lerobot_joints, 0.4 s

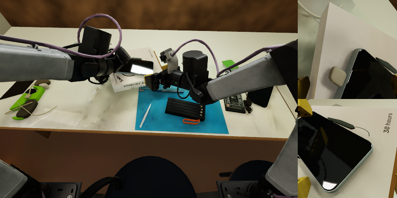R joints 28 113 50 41 -19 4, 417 -26 88, 62 70 -36, 69 -70 -18, 94. L joints -25 101 60 -1 -10 -57, 435 134 108, 74 -16 -66, 34 -75 56, 94. Camera -1 9 512, 56 -2 -83, -1 -100 1
{"right_j1.pos": 28.3, "right_j2.pos": 113.1, "right_j3.pos": 50.1, "right_j4.pos": 40.9, "right_j5.pos": -18.9, "right_j6.pos": 3.5, "right_grip.pos": 100, "left_j1.pos": -25.3, "left_j2.pos": 101.0, "left_j3.pos": 59.5, "left_j4.pos": -0.8, "left_j5.pos": -10.2, "left_j6.pos": -57.3, "left_grip.pos": 100}

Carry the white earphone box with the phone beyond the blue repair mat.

{"right_j1.pos": 26.2, "right_j2.pos": 109.6, "right_j3.pos": 48.0, "right_j4.pos": 46.0, "right_j5.pos": -22.1, "right_j6.pos": 1.6, "right_grip.pos": 100, "left_j1.pos": -28.2, "left_j2.pos": 105.0, "left_j3.pos": 65.1, "left_j4.pos": 2.7, "left_j5.pos": -4.2, "left_j6.pos": -56.0, "left_grip.pos": 100}
